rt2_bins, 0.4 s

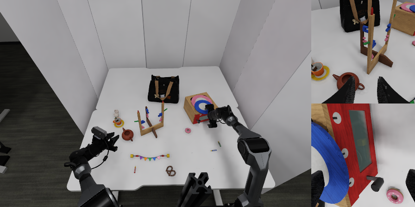R 516 -260 135, 54 5 -84, -84 -8 -54, 100. L 303 305 255, 77 -46 -44, -51 -86 -1, 26. Camera -129 78 961, 68 1 -73, 0 -100 -2

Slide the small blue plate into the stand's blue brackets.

0 128 128 127 128 128 128 2 128 128 128 128 128 128 187
